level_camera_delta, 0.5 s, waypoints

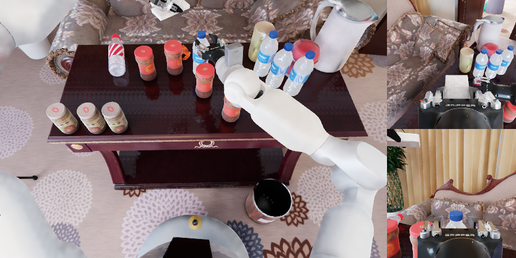R 33 569 697, -36 18 91, 93 0 37, 55. L -53 421 650, 61 66 44, 59 0 -81, 50. Camera 764, 0 87 50, 100 0 0

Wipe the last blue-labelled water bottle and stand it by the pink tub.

R495501516500500500501 L500500500500500500457
